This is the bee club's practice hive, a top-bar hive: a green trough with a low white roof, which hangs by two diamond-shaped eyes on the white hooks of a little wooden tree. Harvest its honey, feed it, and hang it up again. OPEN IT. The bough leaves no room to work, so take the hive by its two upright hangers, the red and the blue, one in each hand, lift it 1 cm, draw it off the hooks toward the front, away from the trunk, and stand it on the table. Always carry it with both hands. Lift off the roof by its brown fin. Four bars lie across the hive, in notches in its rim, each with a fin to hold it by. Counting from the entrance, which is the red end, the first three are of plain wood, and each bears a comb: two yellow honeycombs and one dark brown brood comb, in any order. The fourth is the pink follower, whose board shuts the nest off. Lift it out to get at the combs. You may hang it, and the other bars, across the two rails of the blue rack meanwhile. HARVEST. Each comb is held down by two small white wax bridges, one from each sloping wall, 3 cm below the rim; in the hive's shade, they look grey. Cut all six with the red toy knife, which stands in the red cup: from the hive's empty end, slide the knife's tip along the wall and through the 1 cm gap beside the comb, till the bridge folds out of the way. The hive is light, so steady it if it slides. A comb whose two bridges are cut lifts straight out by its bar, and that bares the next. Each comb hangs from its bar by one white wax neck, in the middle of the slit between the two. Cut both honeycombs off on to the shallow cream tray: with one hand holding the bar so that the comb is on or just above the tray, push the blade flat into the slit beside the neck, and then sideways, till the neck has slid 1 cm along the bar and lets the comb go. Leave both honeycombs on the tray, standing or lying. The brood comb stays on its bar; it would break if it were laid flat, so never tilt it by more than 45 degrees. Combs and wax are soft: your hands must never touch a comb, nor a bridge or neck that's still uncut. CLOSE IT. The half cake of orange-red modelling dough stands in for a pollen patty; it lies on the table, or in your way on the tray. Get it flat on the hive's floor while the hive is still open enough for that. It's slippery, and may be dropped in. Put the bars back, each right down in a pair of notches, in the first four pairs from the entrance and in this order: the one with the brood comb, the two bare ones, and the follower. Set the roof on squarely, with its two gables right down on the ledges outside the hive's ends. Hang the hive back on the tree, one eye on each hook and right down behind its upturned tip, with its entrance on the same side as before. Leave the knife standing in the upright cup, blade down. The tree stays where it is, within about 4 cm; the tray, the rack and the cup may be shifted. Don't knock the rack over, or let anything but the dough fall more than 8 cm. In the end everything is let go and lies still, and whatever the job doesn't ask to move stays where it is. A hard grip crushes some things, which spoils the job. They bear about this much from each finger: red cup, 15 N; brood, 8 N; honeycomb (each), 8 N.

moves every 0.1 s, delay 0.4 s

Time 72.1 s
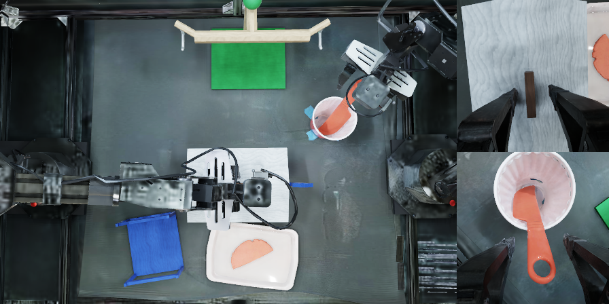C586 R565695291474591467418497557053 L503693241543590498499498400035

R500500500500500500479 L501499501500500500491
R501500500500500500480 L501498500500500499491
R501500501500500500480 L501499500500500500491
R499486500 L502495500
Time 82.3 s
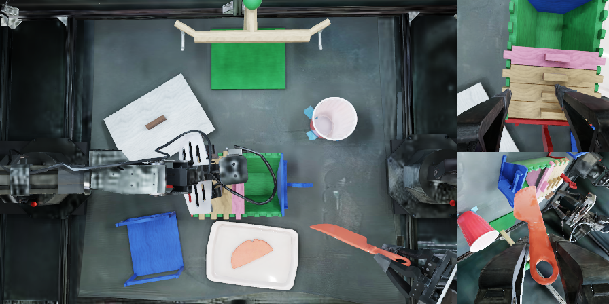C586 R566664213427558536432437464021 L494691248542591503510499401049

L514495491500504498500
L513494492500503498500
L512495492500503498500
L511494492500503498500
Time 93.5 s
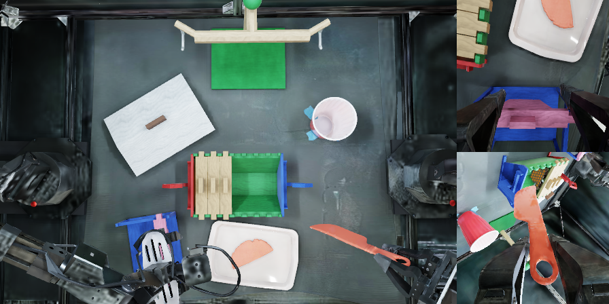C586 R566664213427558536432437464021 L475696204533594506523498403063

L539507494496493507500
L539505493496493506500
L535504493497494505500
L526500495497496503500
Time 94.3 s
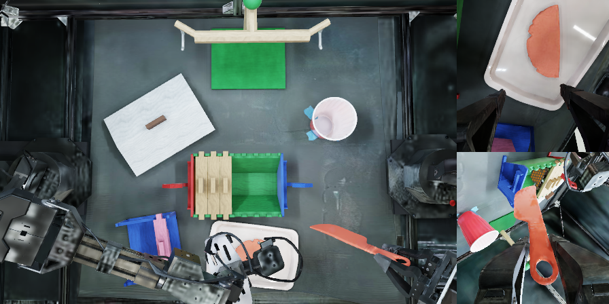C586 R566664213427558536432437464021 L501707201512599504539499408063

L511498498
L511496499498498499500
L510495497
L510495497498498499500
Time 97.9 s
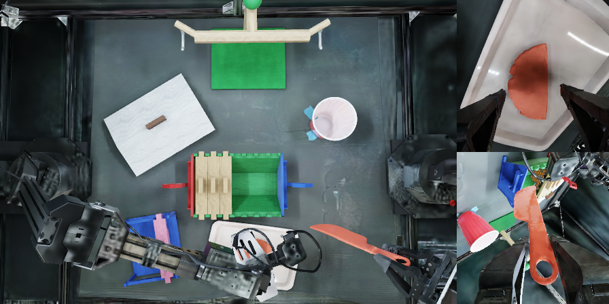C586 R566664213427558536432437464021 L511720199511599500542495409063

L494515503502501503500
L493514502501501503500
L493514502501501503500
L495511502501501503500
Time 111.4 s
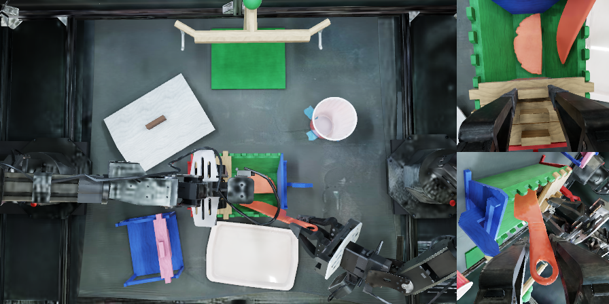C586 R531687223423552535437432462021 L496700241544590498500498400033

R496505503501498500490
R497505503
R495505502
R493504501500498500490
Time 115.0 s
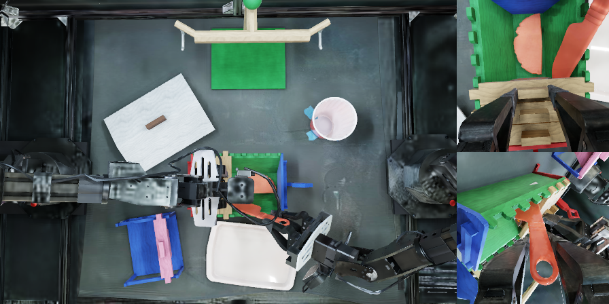C586 R518692225420551532439432458021 L496700241544590498500498400033

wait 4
R508499499
R517497499500499498490
R524497499500499497490
R527500502499500496490
R526494502499501495490
R524487503499503493490
R513478507496506489490
R502472510492509485490
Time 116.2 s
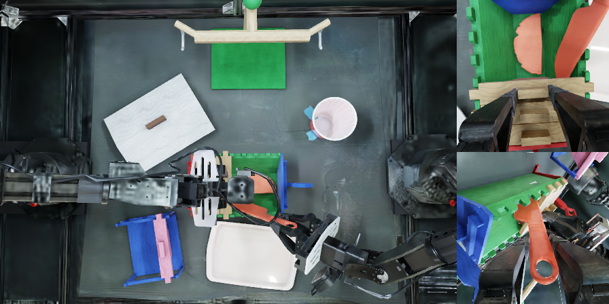C586 R524690223420553530439433458021 L496700241544590498500498400033

R495472520487511486490
R493475529483512487490
R494482537481511491490
R495487541479510494490
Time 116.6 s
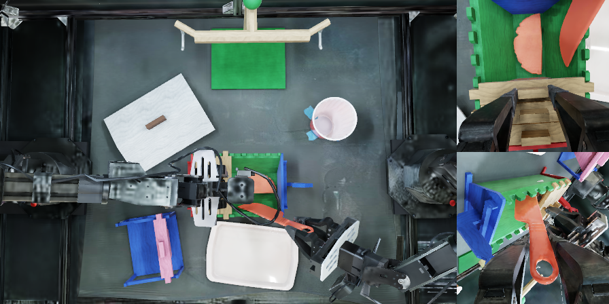C586 R529683222428563529431440459021 L496700241544590498500498400033

R496491543478510497490
R497494543477510499490
R498498543476509500490
R500502542476509501490
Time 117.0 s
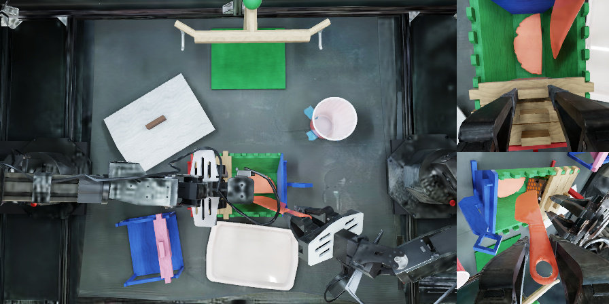C586 R528676230439576523421445474021 L496700241544590498500498400033

R502507542476510503490
R505512538477510503490
R505511526483509502490
R506514519486508504490
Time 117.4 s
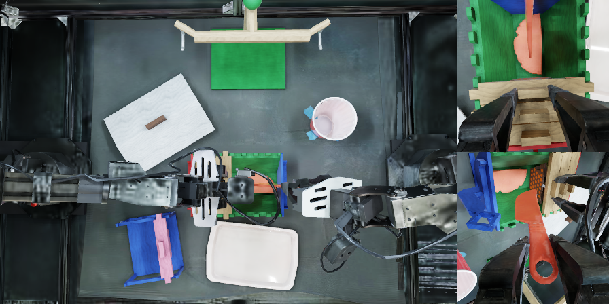C586 R526674246443582505418443495021 L496700241544590498500498400033

R507518513487507506490
R507519516487509506490
R506514513490508504490
R505514509492507504490
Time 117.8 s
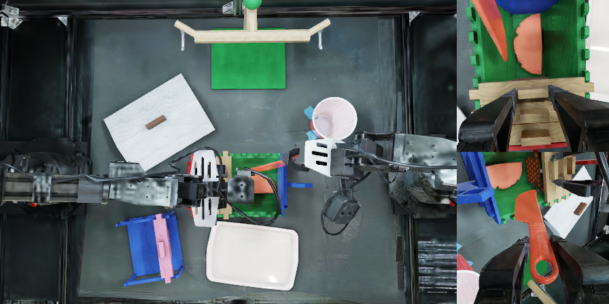C586 R527677255439579493420440510021 L496700241544590498500498400033

R505514506493506504490
R505515506493506504490
R506514507494506503490
R505513507494506503490
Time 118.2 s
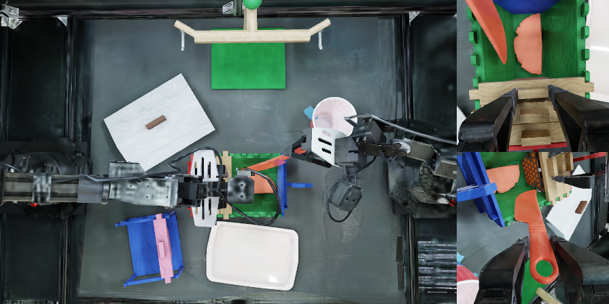C586 R529681258433574488426436519021 L496700241544590498500498400033

R505513507494506503490
R506514507493507503490
R505510506494506501490
R504508506495505500490
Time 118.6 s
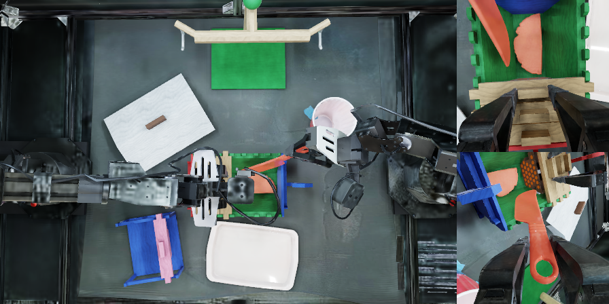C586 R529683258429570487429433522021 L496700241544590498500498400033

R503506505496504499490
R503507505496504499490
R503506505497504498490
R504507505497504498490
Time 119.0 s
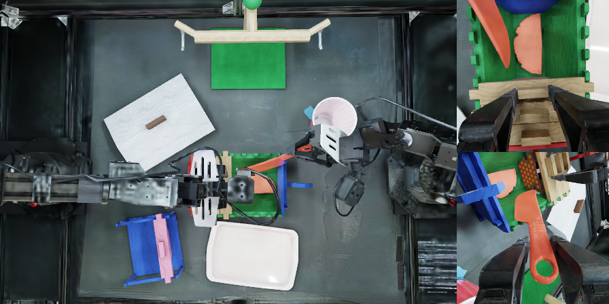C586 R530685258426566486433431526021 L496700241544590498500498400033

R503505504498503499490
R502505503
R500502502
hold
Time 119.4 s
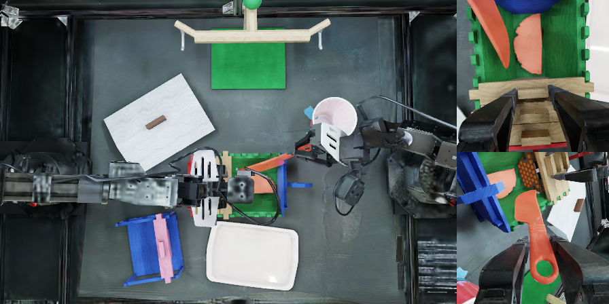C586 R530686259426566486433431528021 L496700241544590498500498400033

hold
hold
hold
hold
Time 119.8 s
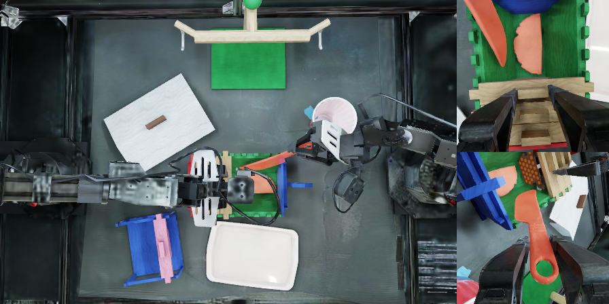C586 R531687260426566487433432531021 L496700241544590498500498400033

R499503500499500500490
R498505500498501501490
R498506500498502501490
R498508501498502501490
R498508500498502501490
R498507499497502501490
R496506499
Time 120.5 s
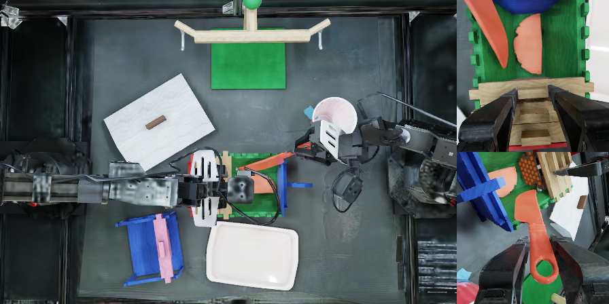C586 R530688259426566487434432532021 L496700241544590498500498400033

R495506499499501501490
R496505499
R495503498
R493502496
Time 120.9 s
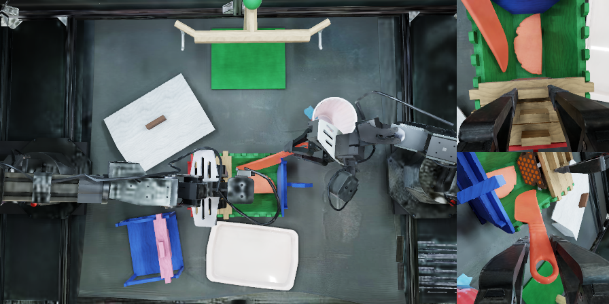C586 R529690260425564487436432535021 L496700241544590498500498400033

R494501497
R492497498500499502490
R490496500
R491494499
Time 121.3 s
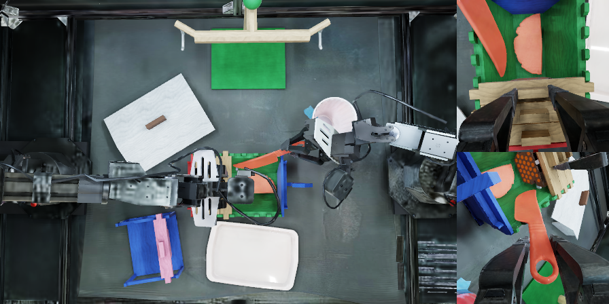C586 R527692260424564488436432537021 L496700241544590498500498400033

R491495500
R489495500
R490495500
R490495500
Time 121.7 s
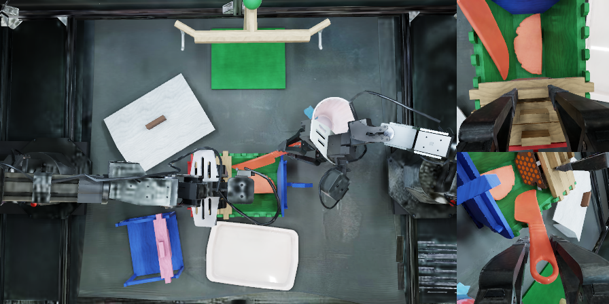C586 R526693260424564487437432537021 L496700241544590498500498400033

R490496501501500502490
R490495501
R490495501
R488495502501500503490
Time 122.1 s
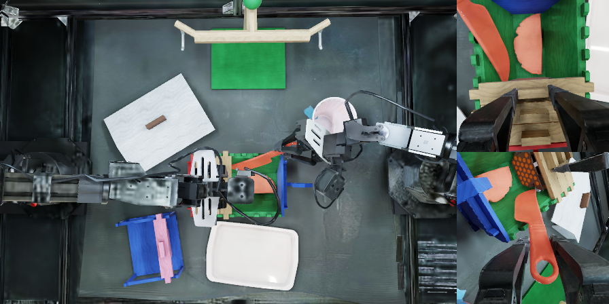C586 R524694260424564487436432537021 L496700241544590498500498400033

R489494501501500503490
R488493502500501503490
R487493502501501503490
R488492502501500503490
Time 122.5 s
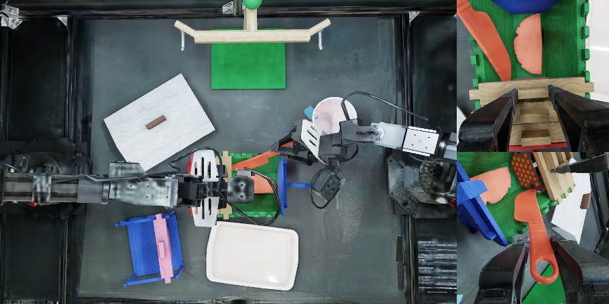C586 R522695260424564487436432537021 L496700241544590498500498400033

R491491502501500503490
R494491502
R495492502
R495491502
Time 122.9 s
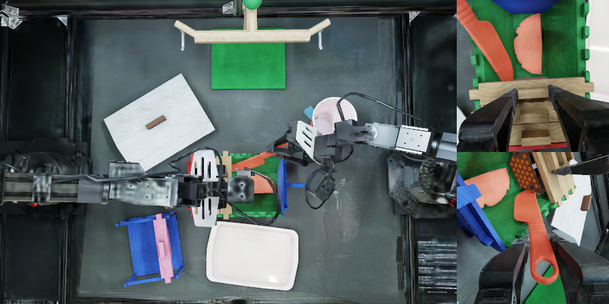C586 R520696260424564487437432537021 L496700241544590498500498400033

R496493502
R496493502
R498496501
hold
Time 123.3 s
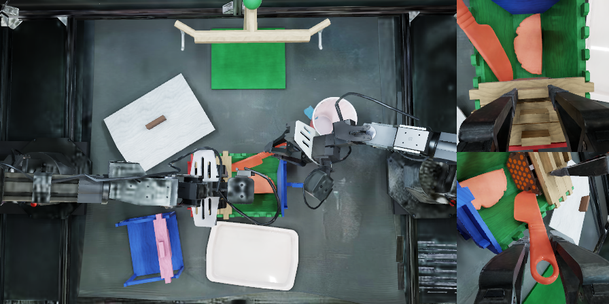C586 R519695260423563487437431537021 L496700241544590498500498400033

hold
hold
hold
hold
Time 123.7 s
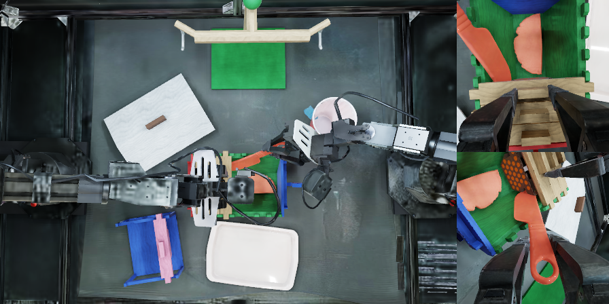C586 R518694260422562488439430536021 L496700241544590498500498400033

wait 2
R510500499
R519498499
R527500497500500498490
R529502496500500496490
R528496498500499496490
R526491500500498496490
R519493500500498496490
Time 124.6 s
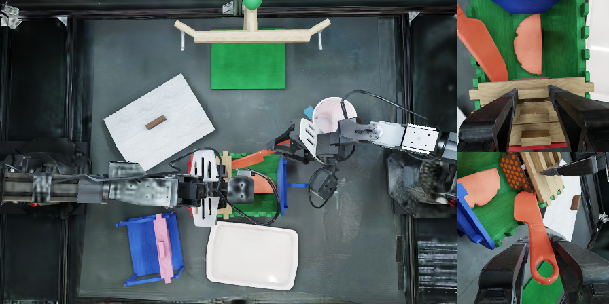C586 R521691261421561489440429536021 L496700241544590498500498400033

R516496501500499496490 L501498499
R513495501 L502497499
R512494503 L502497500
R510494502 L503496499
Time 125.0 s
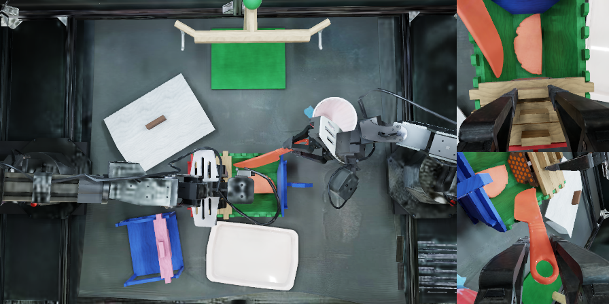C586 R530687262423563489438430536021 L496700241544590498500498400033

R507494502 L504494500
R505495502 L504495500
R503499501 L503491500
L503489500
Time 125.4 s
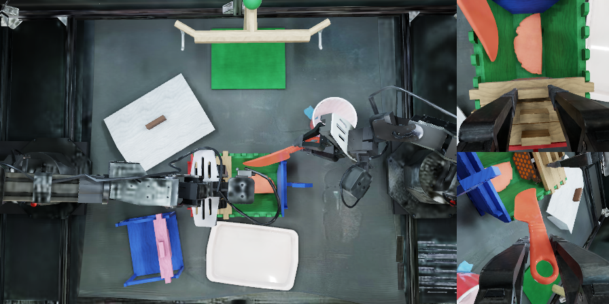C586 R534684262424564489436431535021 L496700241543590498500498400033

R500503499 L503486500
R499503500 L502487500
R499503500 L502488500
R499502500 L503488500
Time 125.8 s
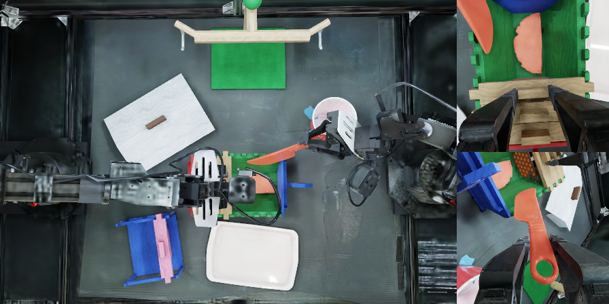C586 R536682263424564489436431535021 L496699241543590498500498400033

R500502500 L503489500
L503489500
L503489500
L503493500
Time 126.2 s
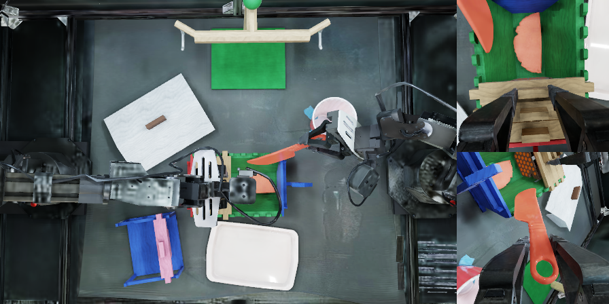C586 R536682263424564489436431535021 L496698241542591498500498400033

L502495500
L501498500
hold
hold
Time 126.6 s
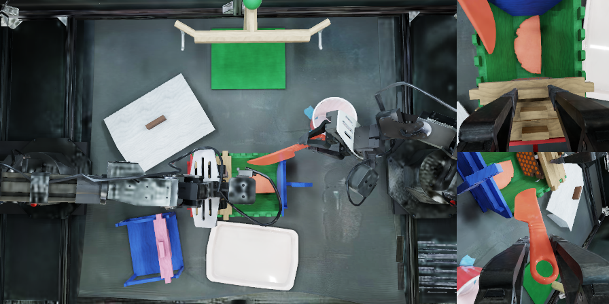C586 R536683263425565488436432535021 L497696241543590498500498400033

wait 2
R508488502503502497490 L502487500
R517476505506503493490 L503474500
R508472495509498492490 L502463499
R497478484510492490490 L499459498
R491485480509491491490 L498467497
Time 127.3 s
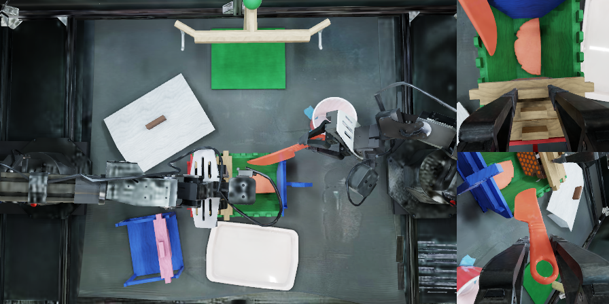C586 R536682263425566489436433536021 L497695241544590498500498400033

R487488476510491490490 L490471491501500500490
R482489473511491490490 L482474484501499500490
R483490474510491492490 L482478483
R484491475512493494490 L478484481500499500490
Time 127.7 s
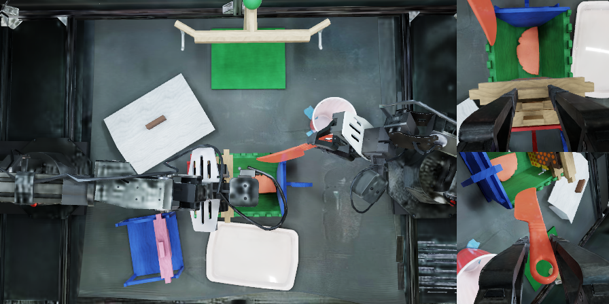C586 R538675262433574494429437531021 L497683241544590498501498400033

R484492473514494494490 L474488480500497500490
R484492471513494495490 L473492480
R489493468514494497490 L470496478501498501490
R493494468516495499490 L467498478501498502490
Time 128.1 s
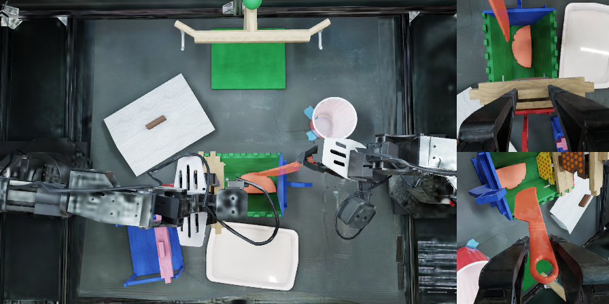C586 R533671254442582498420444519021 L492674237545589499501498400033

R495494468515494500490 L470498480
R500496469515494503490 L469500479502498502490
R505498472516495505490 L468501479502497502490
R507499474515495505490 L470502480502498502490
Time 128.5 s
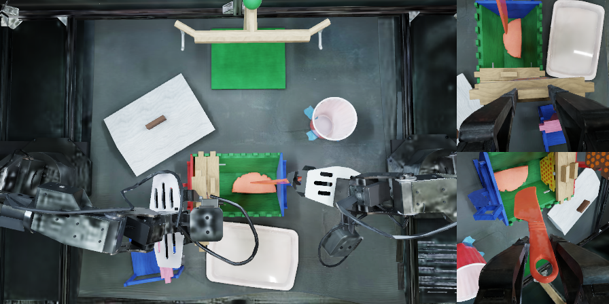C586 R529670243448585510415447507021 L482667228547588500505497400033

R511502475516494505490 L469506479502498502490
R512503477516494506490 L468509479502498502490
R511503479514493506490 L471510481503499502490
R510503480513493508490 L473518482503499502490
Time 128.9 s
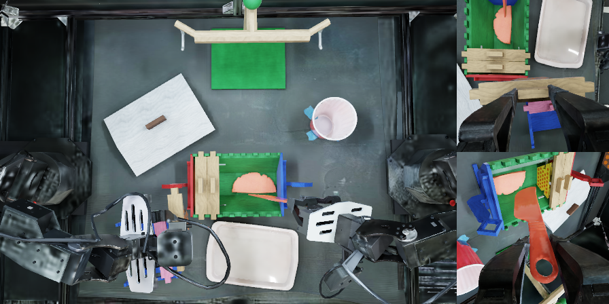C586 R530669232444580521418444495021 L472664219547588501508496400033

R510503484512493509490 L475524485503498502490
R510503484512493508490 L476526485503498502490
R507501489509495506490 L484520491503499501490
R505500492507495505490 L489521494504500501490
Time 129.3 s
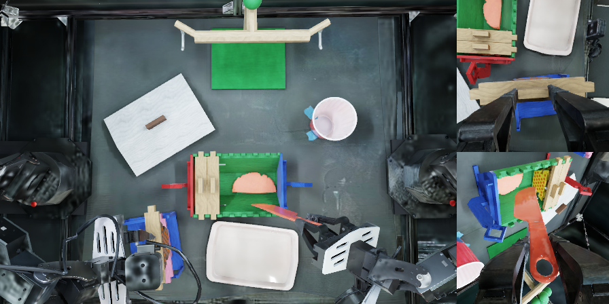C586 R533670226438573529422440484021 L463664213548588501511495401033

R505501493506495505490 L491522497504499502490
R505501493506495505490 L492523496503500502490
R505501493506495505490 L493521497503500502490
R504500495505496504490 L494519498503500502490
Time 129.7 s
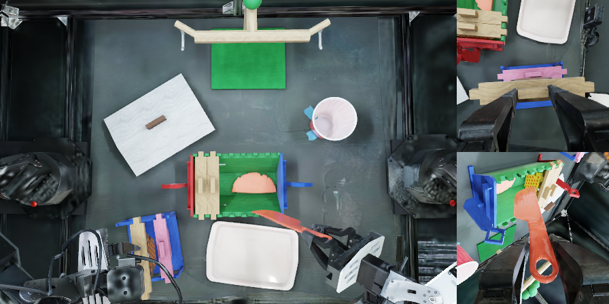C586 R535670220430563532429435474021 L456669207548588502513495401033

R503500496505496503490 L494517498503500501490
R503500496504497503490 L495518499504500502490
R503501496504497503490 L494517499504500502490
R504501496504496503490 L495518500504499502490
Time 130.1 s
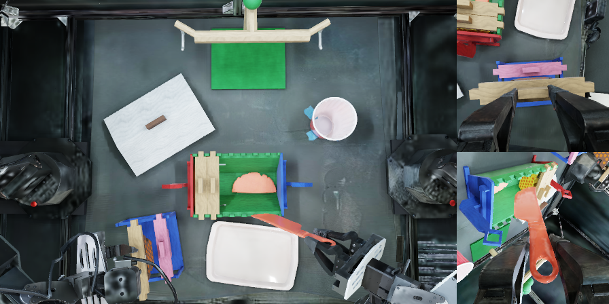C586 R537671218426559532433433469021 L454673205548588502514495401033

R503500497504497502490 L496515501504500502490
R502499498503497502490 L497513501504500502490
R502499499502498501490 L498512502503500501490
R501499500 L498512502503500502490
